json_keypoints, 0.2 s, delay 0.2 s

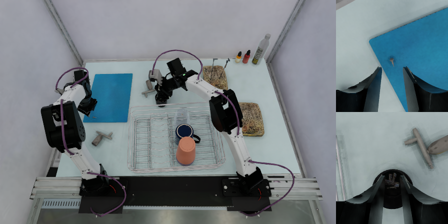R 447 80 69, 6 80 -59, 100 -8 -1, 23. L 357 426 62, 17 42 -89, 92 -38 -1, 33. Camera -177 1 952, 51 3 -86, 1 -100 -3
{"right": {"points": [438.8, -16.2, 139.9, 425.3, 82.0, 68.9, 467.7, 78.4, 68.7]}, "left": {"points": [336.6, 374.7, 168.6, 381.5, 415.5, 61.7, 332.3, 435.8, 62.0]}}

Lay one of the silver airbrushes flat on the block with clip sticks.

{"right": {"points": [437.4, -16.5, 131.2, 415.7, 81.6, 59.6, 473.1, 76.8, 58.8]}, "left": {"points": [333.6, 372.9, 169.3, 378.1, 413.6, 62.1, 327.9, 433.9, 62.7]}}
